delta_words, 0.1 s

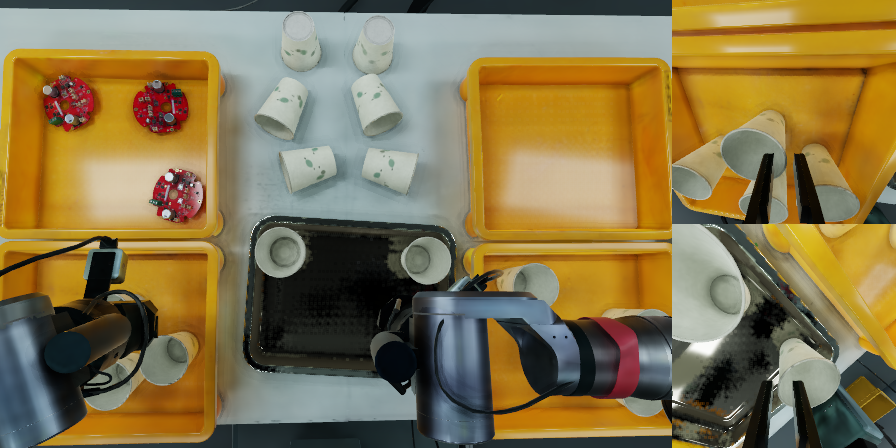R 133 599 -124, 8 99 -12, 65 -14 -75, 17. L -293 603 -101, -12 99 0, 99 13 1, 18. Camera 691, 3 100 7, 100 -3 0

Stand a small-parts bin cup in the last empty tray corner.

R right 11 up 21 away 2 tipaway 0 open 1 L down 3 tipaway 0 close 16
